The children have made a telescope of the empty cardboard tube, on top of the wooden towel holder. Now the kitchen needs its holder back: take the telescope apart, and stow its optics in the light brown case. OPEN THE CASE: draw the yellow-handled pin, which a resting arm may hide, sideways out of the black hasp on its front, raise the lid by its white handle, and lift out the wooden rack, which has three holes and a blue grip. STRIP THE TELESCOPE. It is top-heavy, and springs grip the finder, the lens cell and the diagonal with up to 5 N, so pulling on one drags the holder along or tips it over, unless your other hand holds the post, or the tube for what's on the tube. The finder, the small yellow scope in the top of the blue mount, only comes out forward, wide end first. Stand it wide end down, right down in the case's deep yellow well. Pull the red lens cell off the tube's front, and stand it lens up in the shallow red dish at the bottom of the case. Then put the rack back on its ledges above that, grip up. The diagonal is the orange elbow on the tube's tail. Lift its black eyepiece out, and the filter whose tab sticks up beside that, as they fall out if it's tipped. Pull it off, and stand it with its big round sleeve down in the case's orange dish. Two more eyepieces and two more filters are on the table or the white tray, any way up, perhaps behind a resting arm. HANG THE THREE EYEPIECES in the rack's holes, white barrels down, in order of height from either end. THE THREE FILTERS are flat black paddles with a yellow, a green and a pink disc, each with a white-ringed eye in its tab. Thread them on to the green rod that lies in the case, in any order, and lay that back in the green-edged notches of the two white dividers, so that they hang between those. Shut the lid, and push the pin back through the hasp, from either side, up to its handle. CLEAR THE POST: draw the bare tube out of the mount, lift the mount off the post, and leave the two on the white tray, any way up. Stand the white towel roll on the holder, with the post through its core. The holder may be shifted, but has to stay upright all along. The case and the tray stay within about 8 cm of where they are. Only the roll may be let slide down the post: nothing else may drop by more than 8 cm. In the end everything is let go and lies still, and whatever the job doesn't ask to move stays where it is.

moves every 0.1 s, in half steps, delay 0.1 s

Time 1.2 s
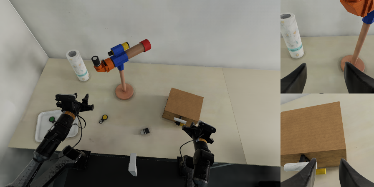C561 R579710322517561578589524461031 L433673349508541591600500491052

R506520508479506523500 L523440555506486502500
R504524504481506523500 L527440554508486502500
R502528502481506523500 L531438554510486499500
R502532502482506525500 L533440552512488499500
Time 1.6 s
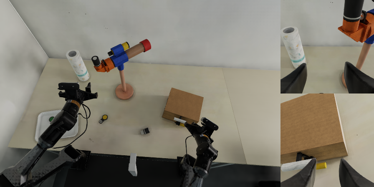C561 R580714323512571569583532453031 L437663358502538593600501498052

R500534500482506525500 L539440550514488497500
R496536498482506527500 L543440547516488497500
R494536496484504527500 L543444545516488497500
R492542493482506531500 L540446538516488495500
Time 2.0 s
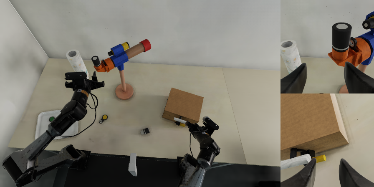C561 R580720322503579561575538446031 L444654367497531595600500503052

R487548491480508537500 L538450534516490495500
R483550491483510543500 L525468520510492497500
R479550489483510545500 L513486511506494500500
R475544491487512547500 L504496504
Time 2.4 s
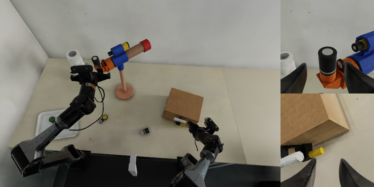C561 R579727321490584553563546437031 L450647372494524597600498507052

R473538492489512547500
R472530496493514549500
R474526498495516548500
R476520501499518548500
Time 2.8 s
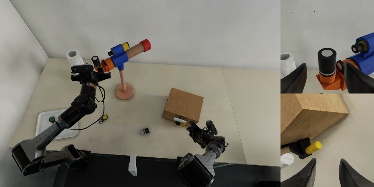C561 R577734320474583549544556429031 L450647372493523597600498508052

R476516505501518548500
R481508509505520546500
R483504511507520546500
R487500513509522546500
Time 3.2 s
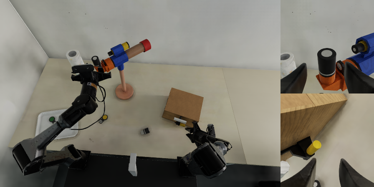C561 R575737321460575553519563425031 L450647372492523597600498509052

R491498515511524545500
R495496516513526541500
R499494516512526537500
R497492514510518527500
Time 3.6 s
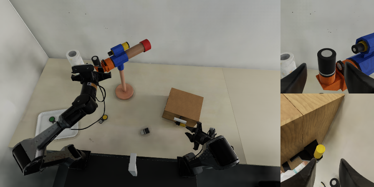C561 R575737323453562563493568427031 L450647372492523597600498509052

R499492512509516523500
R499492510509516523500
R497492508509510517500
R492492506507504512500
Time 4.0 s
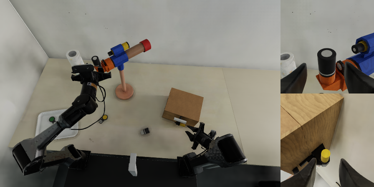C561 R576737325453555569478569431031 L450647372492523597600498509052

R490492503506500508500
R490492503504500506500
R490492501504500506500
R490492501504500506500
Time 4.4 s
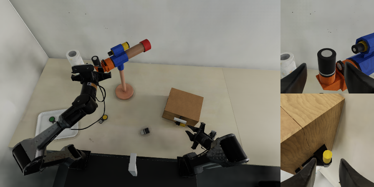C561 R577737325453553571476569432031 L450647372492523597600498509052

R492494500
R496498500
hold
hold
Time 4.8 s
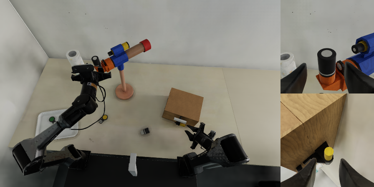C561 R575736325452551571475570433031 L450647372492523597600498509052

hold
hold
R491512515 L499504516498502498500
R484522527 L500506528
R484528529 L502508532
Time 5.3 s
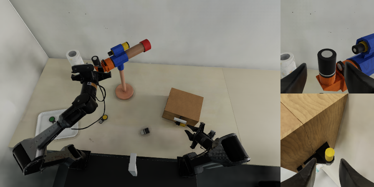C561 R575737327452550572474570434031 L450647373492523597600498509052

R487526523 L506510534
R491522517 L506508532500506498500
R493518512 L506506528500506496500
R493516510 L505504524500506496500
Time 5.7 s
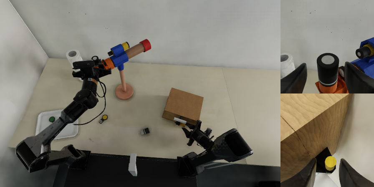C561 R572740331452550573473570434031 L450648379492524597600497509052

R494514506 L507502518498506498500
R496510502 L505502516
R498508500 L505504518
R498506498 L505504518
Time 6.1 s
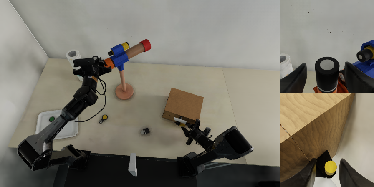C561 R572741332453550573473571434031 L450649382493525597600497508052

R500506498 L505502514
R500506498496496498493 L504500508
R500504498496496498493 L504500504
L504498504
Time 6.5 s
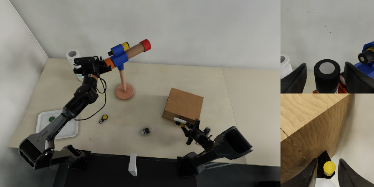C561 R571742332453551572474570434026 L450649383493525597600497508052

L504500504
L504500502
L504500502
L504500500500502498491
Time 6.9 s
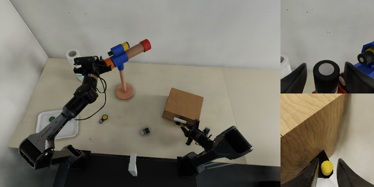C561 R571742332452551571474569432024 L450649384494525597600496507052

L502500500500500498491
hold
hold
hold
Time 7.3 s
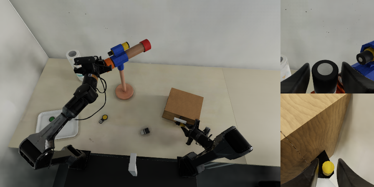C561 R571742332452552571474569432024 L450649384495525597600496506043

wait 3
R500502500500502500476
R500502500500502500476
R500500500500500500487
R498500498500500500487
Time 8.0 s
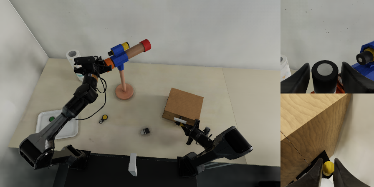C561 R571742332452552571474569432014 L450649384495525597600496506043

R498500500500500500487
L498500500500500502460
L498500500500500502460
L498500500500500502468
L500500500500500500468
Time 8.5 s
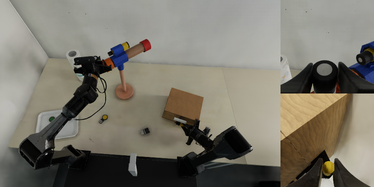C561 R571742332452552571475569432014 L450649384495525597600496507033

L500500500500500500468
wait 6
R518500493
R535500488
R547500481 L500474500
R553500479 L498446500
R545500475492498504490 L518428493502504496490
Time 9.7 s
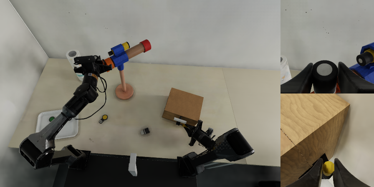C561 R576742330453552571475570433014 L451647384495525597600495507033

R534500470486496507490 L535426486503508490490
R518498475489498509490 L531454486502508492490
R495496476483498509490 L551488485500514492490
R475496480478496507490 L567514486497518490490
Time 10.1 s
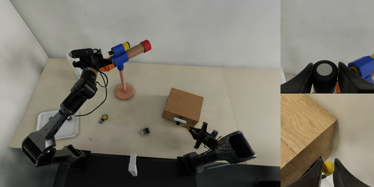C561 R582742326451555567475565428014 L454637383499523597600491503033

R464496476472496508490 L585522485497522488490
R469500480478498507490 L565518488497518490490
R469504480478500507490 L566528496496520496490
R467506478474500508490 L568540502496524502490
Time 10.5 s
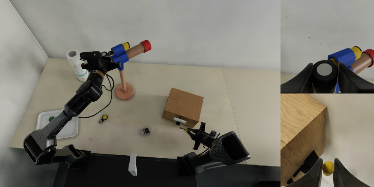C561 R578742324449561560475556421014 L464639381508525597599487495033

R464506476470500508490 L580550503494528506490
R473506480476500505490 L564540502494524506490
R473508482476502505490 L562542504495524508490
R471510482474502506490 L564546504497526508490
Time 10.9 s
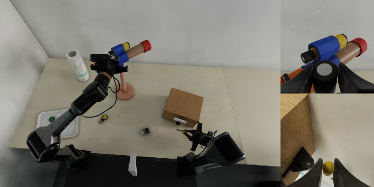C561 R573742321447567551474545415014 L474647382518529594598490485033

R467512482468504508490 L572554506497530510490
R477508485476504505490 L558542504497524508490
R477510485476504505490 L558544502498524506490
R475512486474504506490 L560548502498524506490
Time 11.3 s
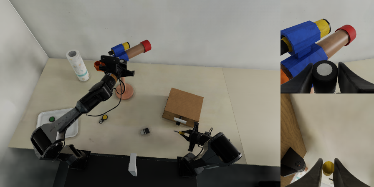C561 R569743320446572543472533410014 L483655384527533590596495473033

R469514486468506506490 L568556504498528508490
R479510487476506505490 L552542501498522506490
R479510487476506503490 L554544499498524504490
R477510485474506502490 L556548499500526504490
